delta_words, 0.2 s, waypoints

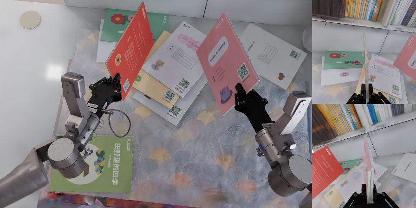R 227 775 323, -30 23 93, 90 40 19, 10. L -109 782 356, 39 26 89, 91 -25 -33, 5. Camera 962, 0 94 34, 100 0 0

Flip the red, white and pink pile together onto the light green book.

R left 25 up 15 near 14 tipaway 2 ccw 8 tipright 16 close 10 L left 60 near 7 tipaway 8 cw 5 tipleft 16 close 5
